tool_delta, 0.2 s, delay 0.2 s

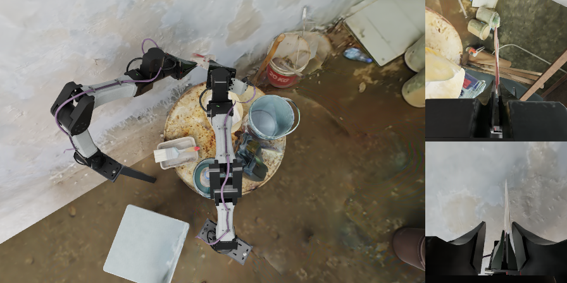R -10 923 507, 4 46 89, -15 88 -45, 41. L -85 941 530, 67 44 59, 14 -86 49, 4. Camera 1194, -1 98 22, 100 1 0

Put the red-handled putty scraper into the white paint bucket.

R500510520496499500499 L500500500500500500496
